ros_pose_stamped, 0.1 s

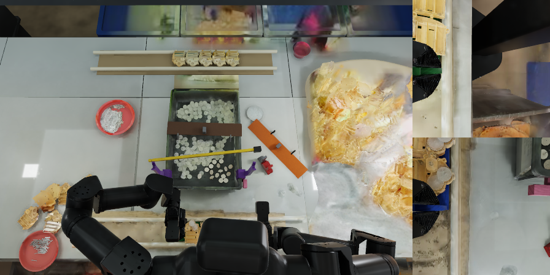R 151 -154 76, 25 0 -97, 0 -100 0, 8. L 111 178 76, -50 0 -87, -1 100 1, 8. Camera 74 59 1389, 35 0 -94, 0 -100 0
right_pose: {position: {x: 0.1511, y: -0.1537, z: 0.0760}, orientation: {x: 0.992, y: 0.002, z: 0.126, w: 0.001}}
right_gripper: {position: 0.0082}
left_pose: {position: {x: 0.1110, y: 0.1784, z: 0.0758}, orientation: {x: 0.005, y: -0.966, z: -0.002, w: 0.258}}
left_gripper: {position: 0.0082}

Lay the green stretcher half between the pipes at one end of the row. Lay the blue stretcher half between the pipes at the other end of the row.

right_pose: {position: {x: 0.1516, y: -0.1476, z: 0.0759}, orientation: {x: 0.992, y: 0.002, z: 0.126, w: 0.000}}
right_gripper: {position: 0.0000}
left_pose: {position: {x: 0.1109, y: 0.1716, z: 0.0766}, orientation: {x: 0.003, y: -0.966, z: 0.000, w: 0.258}}
left_gripper: {position: 0.0000}
